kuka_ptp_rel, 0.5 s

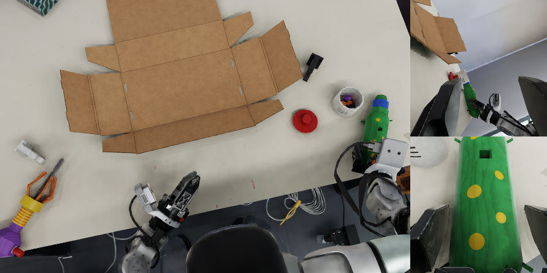R joints -6 -96 68 -13 111 -40 -18, 209 -392 24, 70 -39 -60, -49 -87 0, 69. L joints 11 13 -2 -21 -77 40 -28, 227 23 100, 64 -74 21, -36 -5 93, 51. Camera 76 37 933, 27 -6 -96, -23 -97 0

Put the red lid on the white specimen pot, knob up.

R: PTP_REL {A1 -7.20, A2 -16.48, A3 14.44, A4 -17.34, A5 1.49, A6 -7.83, A7 1.12}
R: GRIP(69.9)
L: GRIP(52.5)
